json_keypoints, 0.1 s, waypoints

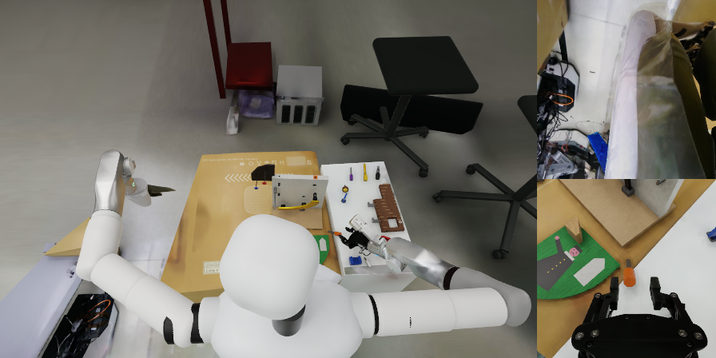R 380 -275 60, 62 49 -61, 68 -72 11, 35. L 485 525 150, 2 8 -100, 20 -98 -7, 70. Camera -160 33 1250, 56 -1 -83, -4 -100 -1
{"right": {"points": [305.0, -334.4, 133.1, 361.2, -255.3, 57.4, 398.5, -294.9, 63.6]}, "left": {"points": [482.7, 515.4, 269.2, 493.8, 480.6, 146.3, 475.5, 568.9, 152.9]}}

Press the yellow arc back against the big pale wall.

{"right": {"points": [315.7, -323.5, 113.3, 371.6, -243.9, 37.5, 409.6, -284.3, 43.8]}}
